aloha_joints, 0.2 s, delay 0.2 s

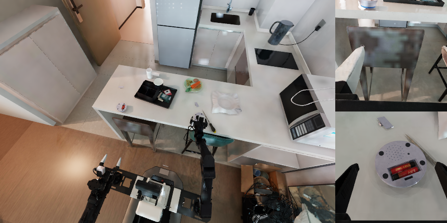R joints 17 133 -94 -16 -13 6, 591 -183 78, 93 7 -35, 7 -100 0, 101. L joints 2 1 1 1 2 -3, 119 345 59, 100 6 2, 6 -100 5, 101. Camera 26 -81 1023, 51 14 -85, 28 -96 0
[0.036, 0.016, 0.024, 0.012, 0.039, -0.048, 1.00, 0.302, 2.325, -1.635, -0.286, -0.219, 0.100, 1.00]

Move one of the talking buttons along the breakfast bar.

[0.036, 0.016, 0.024, 0.012, 0.039, -0.048, 1.00, 0.296, 2.341, -1.661, -0.282, -0.222, 0.100, 1.00]
